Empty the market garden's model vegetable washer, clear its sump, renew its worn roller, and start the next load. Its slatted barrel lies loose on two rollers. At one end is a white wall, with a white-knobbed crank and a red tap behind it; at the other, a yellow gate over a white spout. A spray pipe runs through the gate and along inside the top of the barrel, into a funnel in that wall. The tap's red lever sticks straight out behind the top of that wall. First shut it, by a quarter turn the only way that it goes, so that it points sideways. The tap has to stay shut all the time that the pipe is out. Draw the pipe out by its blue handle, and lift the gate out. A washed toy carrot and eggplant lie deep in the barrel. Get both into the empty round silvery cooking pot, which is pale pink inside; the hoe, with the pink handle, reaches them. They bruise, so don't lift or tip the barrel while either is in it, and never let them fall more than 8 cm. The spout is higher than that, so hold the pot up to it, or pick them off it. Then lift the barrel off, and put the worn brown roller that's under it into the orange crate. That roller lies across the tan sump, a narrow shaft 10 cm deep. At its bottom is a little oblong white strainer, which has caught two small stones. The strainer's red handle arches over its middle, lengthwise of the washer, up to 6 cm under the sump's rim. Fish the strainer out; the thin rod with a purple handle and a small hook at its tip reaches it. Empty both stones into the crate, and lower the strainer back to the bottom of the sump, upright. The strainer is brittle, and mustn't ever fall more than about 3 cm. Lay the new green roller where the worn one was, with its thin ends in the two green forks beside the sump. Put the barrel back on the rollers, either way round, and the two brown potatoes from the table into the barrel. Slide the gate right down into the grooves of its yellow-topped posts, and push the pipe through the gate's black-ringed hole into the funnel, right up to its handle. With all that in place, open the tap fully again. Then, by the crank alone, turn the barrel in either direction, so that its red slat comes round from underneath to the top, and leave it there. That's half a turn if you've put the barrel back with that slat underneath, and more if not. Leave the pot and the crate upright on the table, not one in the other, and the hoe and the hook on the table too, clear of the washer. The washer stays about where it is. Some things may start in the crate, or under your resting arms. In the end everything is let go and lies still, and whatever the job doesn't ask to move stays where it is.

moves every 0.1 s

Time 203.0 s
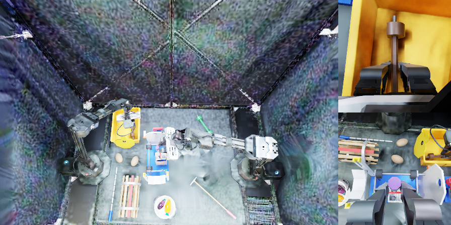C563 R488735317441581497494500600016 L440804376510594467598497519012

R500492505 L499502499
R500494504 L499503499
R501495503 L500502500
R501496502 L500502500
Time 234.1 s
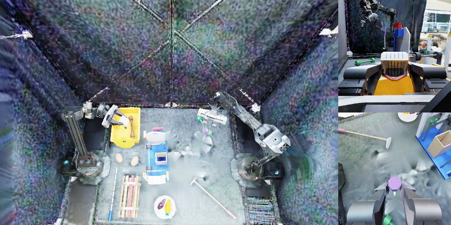C563 R553748344477579443408502540016 L435776373593482468533503594041

hold
hold
hold
hold
hold
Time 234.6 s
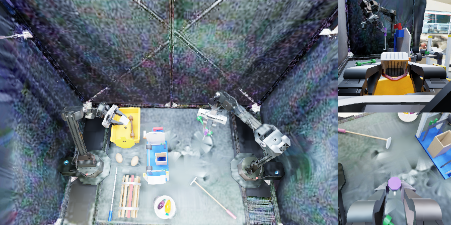C563 R553748344477579443408502540016 L435776374593480468533503594041

hold
hold
L501499499502500505500
L501499499504500510500
L500498498506500516500
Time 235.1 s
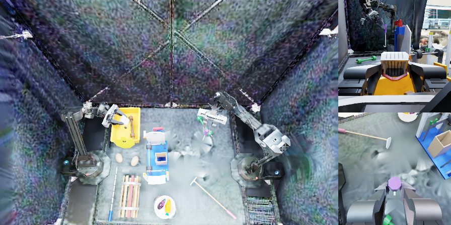C563 R553748344477579443408502540016 L435776374594488467533501594041

L500497498507500519500
L499498497508500520500
L499498497507500520500
L499498498507499521500
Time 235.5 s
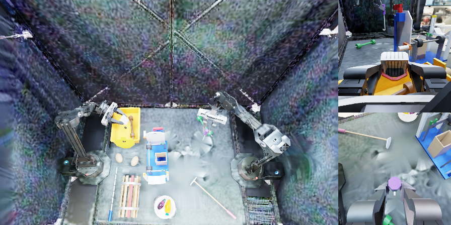C563 R553748344477579443408502540016 L435776374594513467533500594041

L500498497507499521500
L501498497508500521500
L501499497508500520500
L501498498508499520500
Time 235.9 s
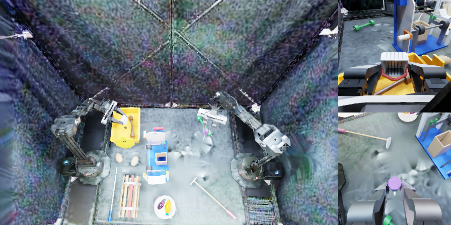C563 R553748344477579443408502540016 L434775374588538470533499595041

L500498499508499520500
L499497500509499520500
L499496502510499520500
L500495504509498517500
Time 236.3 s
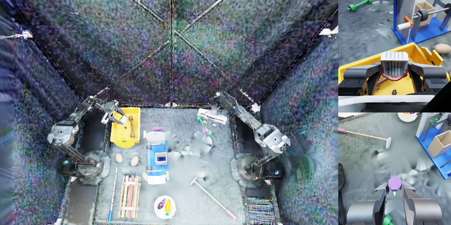C563 R553748344477579443408502540016 L433774373576560475532498595041

L499495504508498515500
L499496504505499509500
L500497503504499504500
L500498503
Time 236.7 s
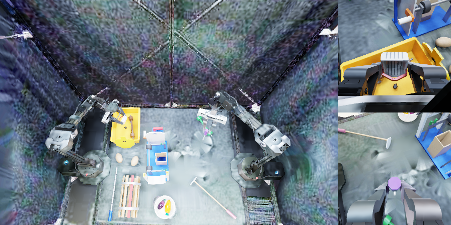C563 R553748344477579443408502540016 L433773374570568479532496595041

L500498504
L500499502
L500498502
L500499502
hold
L501499502
L501499501
L501498502
L500499502
L500498502
L500499502
L501498502
L501499501
hold
L501499501
L500499502
L500499502
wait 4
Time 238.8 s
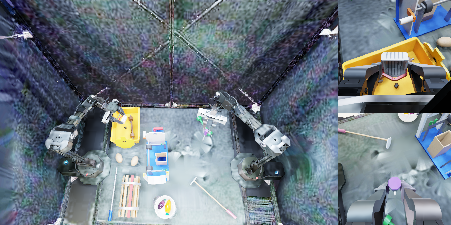C563 R553748344477579443408502540016 L433773374570569480531496595041

hold
L514501501501505502500
L527504503501510504500
L538507504501514506500
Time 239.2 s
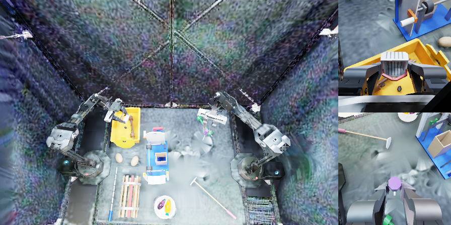C563 R553748344477579443408502540016 L438773375566571477537495593041

L541509504502515506500
L541509504502514507500
L540510505503513507500
L541509505503513506500
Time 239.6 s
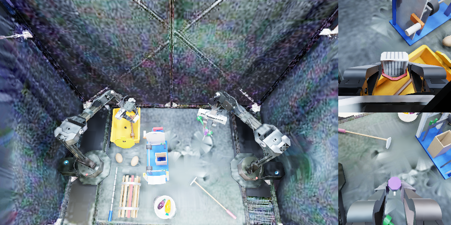C563 R553748344477579443408502540016 L452776377556577468553497585041

L541509504504514506500
L529507504503510504500
L529507502503509504500
L532508504504510505500
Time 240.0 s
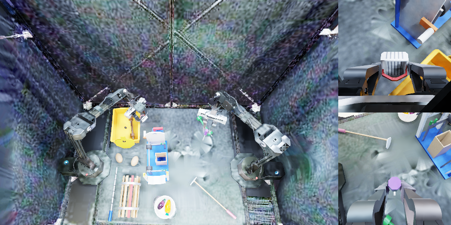C563 R553748344477579443408502540016 L464778378547581465563497578041

L539509503505512505500
L531506500504510504500
L531507500505509504500
L533507502506510504500
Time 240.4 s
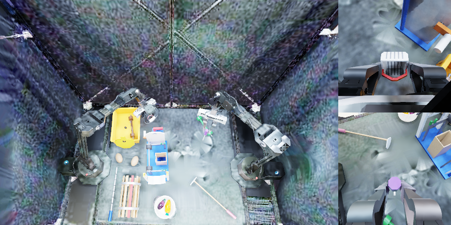C563 R553748344477579443408502540016 L476781379539585465572496569041

L539508502508512504500
L529505499506509502500
L529505498507509502500
L532505500509510502500
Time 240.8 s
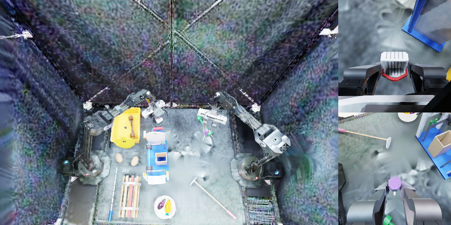C563 R553748344477579443408502540016 L487783379531589467580494560041

L532506499509511503500
L536507493511514503500
L538506493513516502500
L527504495509511500500
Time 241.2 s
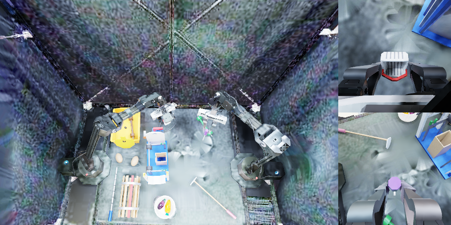C563 R553748344477579443408502540016 L499786376524594474589490546041

L524503494510512500500
L524502494512515499500
L527503491515518499500
L529503485515520499500
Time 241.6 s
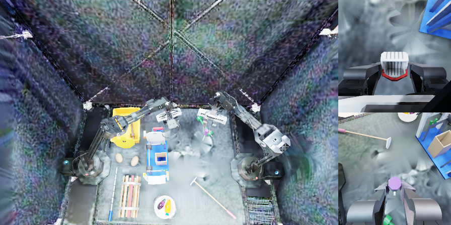C563 R553748344477579443408502540016 L507787374519597483595486528041

L527502485515519499500
L525501485515519499500
L523500486516519499500
L522499484516519499500
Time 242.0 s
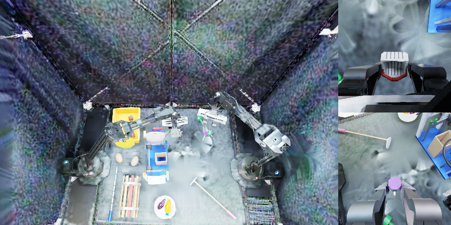C563 R553748344477579443408502540016 L516789367517598495599483503041

L521500481516519499500
L520500480516518499500
L517501477516518500500
L516500474517518501500
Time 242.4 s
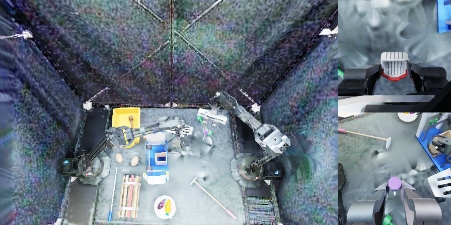C563 R553748344477579443408502540016 L523790359517598509597485479041

L515497470518517500500
L514496466519516500500
L513491463520514498500
L511488463519510497500
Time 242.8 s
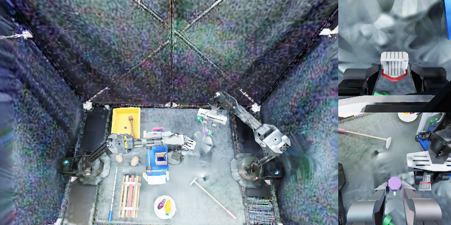C563 R553748344477579443408502540016 L528792347518595526591493460041

L508487472515508497500
L505494479512505496500
L503498486510503496500
L503500489509503496500
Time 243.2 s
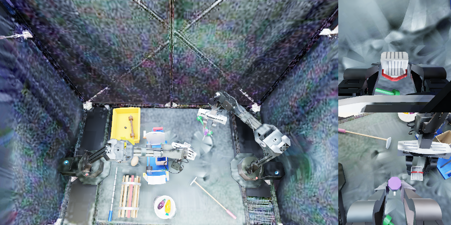C563 R553748344477579443408502540016 L530794338522590537589497454041

L503497492506503497500
L502499496504502498500
L501500501
L500502502
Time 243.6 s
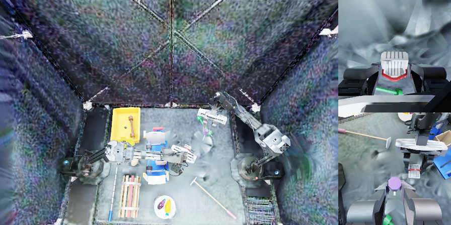C563 R553748344477579443408502540016 L530795336525588540588497452041

L500504502
L499505502
L499506502
L500506502
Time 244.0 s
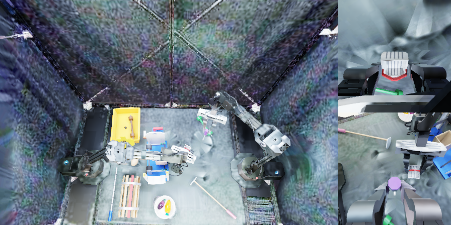C563 R553748344477579443408502540016 L531796336525588540588496452041

L500506502
L499504502
L499502502
L499501502
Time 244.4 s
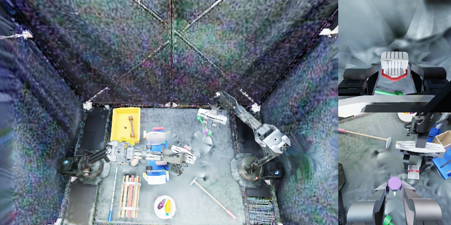C563 R553748344477579443408502540016 L531798336525588540588496452041

L499500502
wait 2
L499500502
L499500502
L500498501
hold
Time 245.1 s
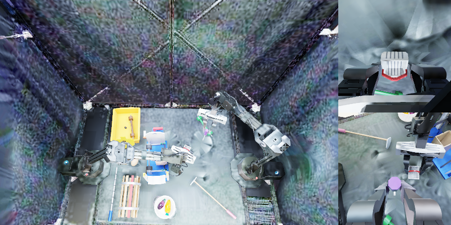C563 R553748344477579443408502540016 L530798336525588541588497452041

hold
hold
L501505502
L501510504
L501510503
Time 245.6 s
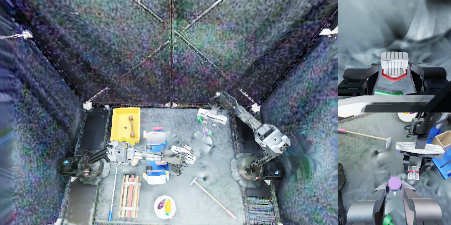C563 R553748344477579443408502540016 L531799336526588541587497452041

L499512503
L499511504
L499511504
L499509505
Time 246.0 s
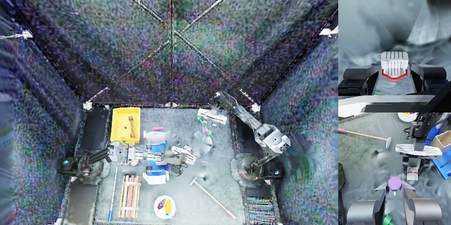C563 R553748344477579443408502540016 L531802336526588541587497451041

L498508504
L498508505
L499509504
L499508504
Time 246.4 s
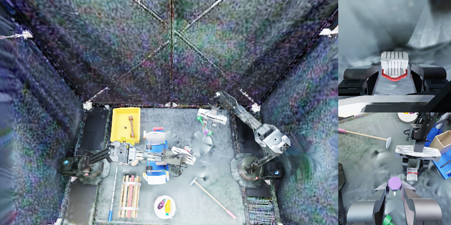C563 R553748344477579443408502540016 L531804336526588541587497451041

L499507504
L499504504
L498504505
L498503504
L499502504
L499502504
L499502504
L499502504
L499502504
L499502504
L499502504
L499502504
L499502504
L499502504
L499502504
L499502504
L499502504
L499502504
L499501503
L499501504
L499501504
L499501503
L499501503
L499501503
L499502503
L499501502
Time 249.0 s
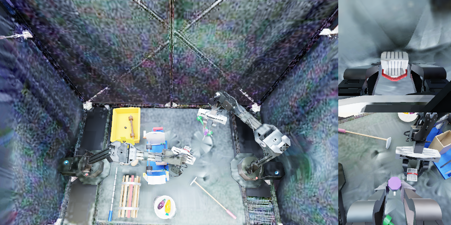C563 R553748344477579443408502540016 L531805336526588541587497452041

hold
L499501501
hold
hold
hold
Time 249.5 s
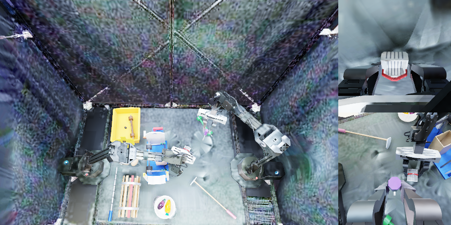C563 R553748344477579443408502540016 L531805337526588541588497452041

L500501500500500500522
L500502500500500500522
L500500499499500500514
L500501496
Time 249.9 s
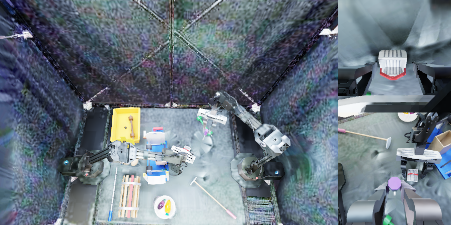C563 R553748344477579443408502540016 L531805338526587542588497452061

L500501495
L500501495
L500501496
L500501496
L500501496
L501488496
L500475496
L501461495
L503449495499499498500
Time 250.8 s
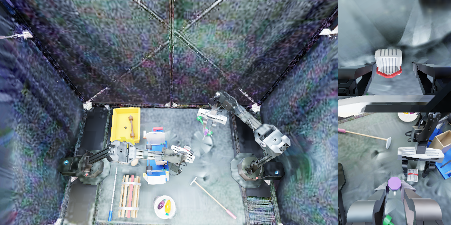C563 R553748344477579443408502540016 L529802338521589541588500453061

L507448494499499495500
L505448489496493494500
L501447483493488494500
L502455485494490494500
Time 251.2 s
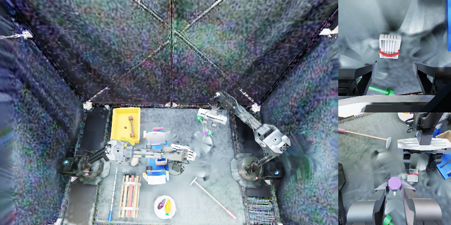C563 R553748344477579443408502540016 L527791337518590539593497463061

L500454479493489494500
L496453475491486494500
L497458477493490494500
R492500496 L495457474493493495500
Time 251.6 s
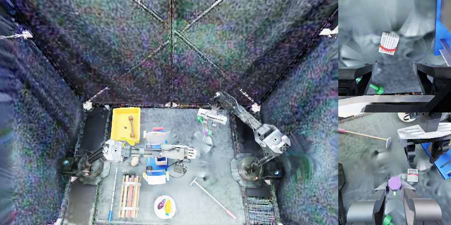C563 R552748344477579443408502540016 L524783334514593534598493479061

R484500491 L491456471492492495500
R480500488500501500490 L489453470491491495500
R474499485 L486453468492492495500
R469499483501502501490 L483455468492494496500
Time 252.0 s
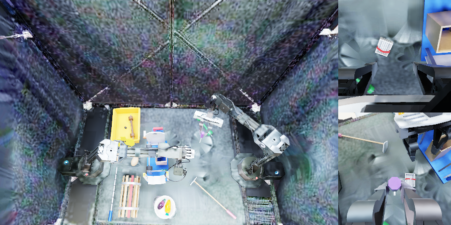C563 R546749339476579443409503542016 L518773327511596527599491493061

R465499480501502501490 L481455468492494497500
R473498485 L485465473494497497500
R474500486501502502490 L483468474495498498500
R473501487501503502490 L479468471495499498500
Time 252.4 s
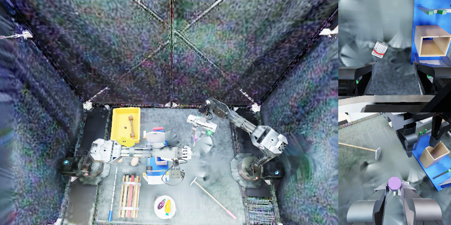C563 R537749334474579445410502544016 L512764321509597521600490500061

R469503484501503502490 L473467468494499499500
R477501486 L480473474495500498500
R484506491 L478475473495501498500
R488511495 L474475473495501499500
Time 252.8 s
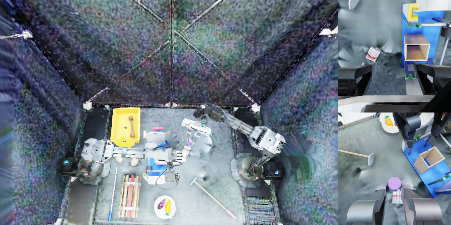C563 R530751330472580446411500545016 L505758314508598516600491503061

R488515495 L469472469495501499500
R493513495500501500490 L477478473496502499500
R496513495 L476480472496502498500
R499515498 L472482471495502499500
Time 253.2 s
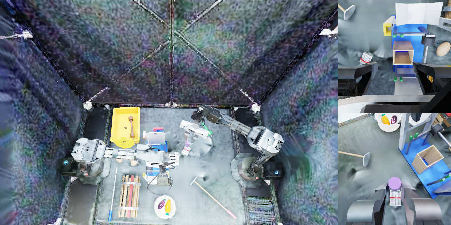C563 R527756329471580447412499547016 L496752308508599512600492504061

R500517498 L467479468494502499500
R500513498 L476484474495503499500
R500508498 L475487474495503499500
R500503498 L471490471495502499500
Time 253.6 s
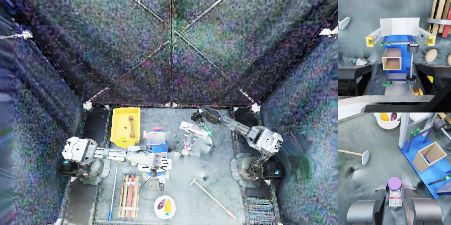C563 R527759329471580447412499547016 L487749301507600507600493504061

R499501498 L466489468494502499500
R499502498 L474491472495503499500
R500501498 L475496472495504499500
R500500498 L471501471495503499500
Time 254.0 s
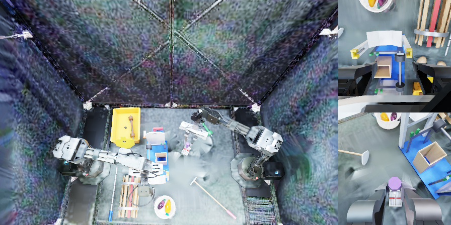C563 R527759329471580447412500547016 L478748293507600502600493503061

L467502468494503499500
R500500498 L475502473495504499500
R500500498 L475506475496504499500
L472511474495503500500
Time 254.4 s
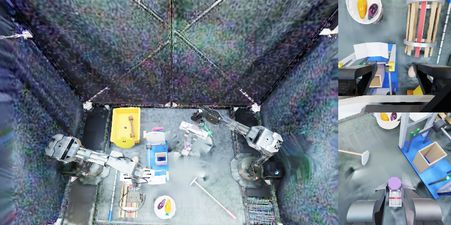C563 R527759329471580447412500547016 L469750286507600497600493502061

R500500498 L468514470494503500500
R500500498 L476511476495503500500
L477513477496503499500
L474517476495503500500
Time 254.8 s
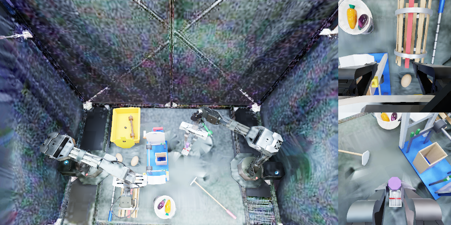C563 R527759329471580447412500547016 L460755280507599492600493501061

L470520472494503500500
L477514477496503500500
L481517481496503500500
L483520484497502500500
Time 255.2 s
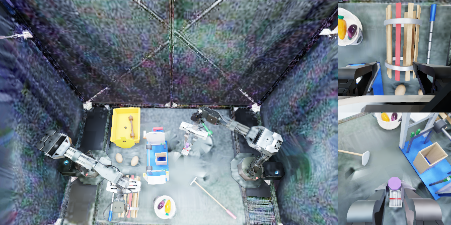C563 R527760328472580447412500547016 L453761274507599488600493499061

L484520484496502500500
L485517485497502500500
L487514487498502501500
L491512490
